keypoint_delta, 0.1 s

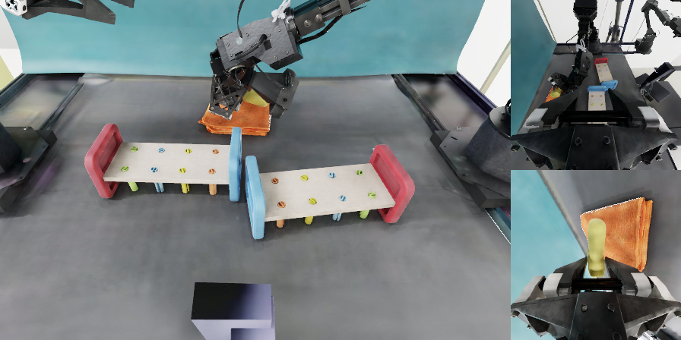R -43 330 595, -5 69 73, -35 67 -65, 37. L -166 108 391, 91 42 -3, -2 -3 -100, 60. Camera 398, 1 70 72, 100 -2 0

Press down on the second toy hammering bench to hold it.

R495503514483520480511471529 L498502501502500501498501510
